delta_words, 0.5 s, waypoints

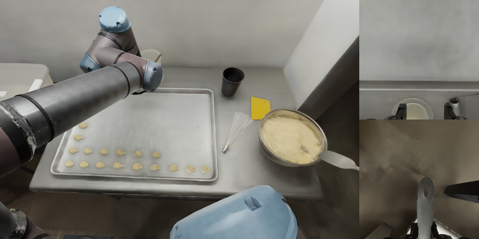R 539 475 100, 5 100 -7, -86 0 -51, 17. L -178 589 590, 1 96 30, -100 0 4, 50. Camera 752, -1 85 53, 100 1 0

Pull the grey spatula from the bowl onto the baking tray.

R up 1 tipaway 0 close 17 L left 78 down 6 near 6 tipaway 1 ccw 6
